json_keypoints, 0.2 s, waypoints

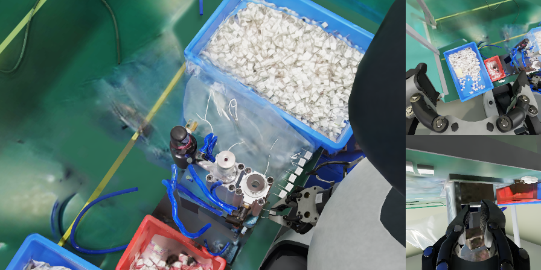R 175 -48 61, 60 40 -70, -48 87 9, 16. L 255 349 601, 77 -22 -59, -27 -96 1, 121. Camera 196 195 1056, 19 -29 -94, -84 -54 0
{"right": {"points": [103.1, -95.8, 144.9, 183.2, -63.4, 59.7, 165.9, -32.2, 62.8]}, "left": {"points": [162.1, 375.1, 671.8, 236.3, 281.2, 600.9, 273.9, 416.7, 600.2]}}

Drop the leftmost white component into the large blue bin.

{"right": {"points": [105.5, -92.5, 145.4, 187.1, -47.9, 68.2, 171.2, -23.8, 70.8]}}
